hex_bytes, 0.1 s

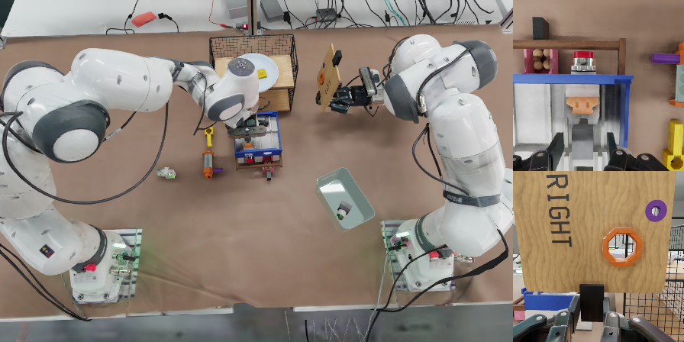R 228 918 693, -100 0 -7, -7 0 100, 27. L -44 959 568, 1 100 0, -99 1 -11, 45. Camera 1055, -1 91 40, 100 1 0

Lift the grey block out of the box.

800800800800800800FFF800800800800800800767
